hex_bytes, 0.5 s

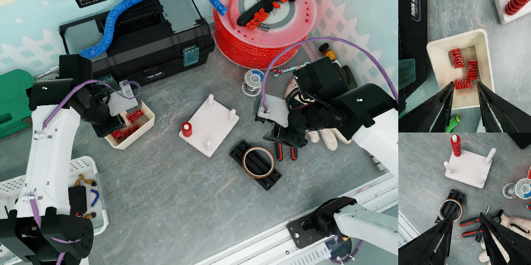R 178 601 214, -41 91 12, 29 0 96, 47. L -219 655 259, 20 96 19, 51 6 -86, 41. Camera 753, 0 95 32, 100 0 0

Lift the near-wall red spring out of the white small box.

8008008008008008007B77D67F688D7C87EF7EC90B
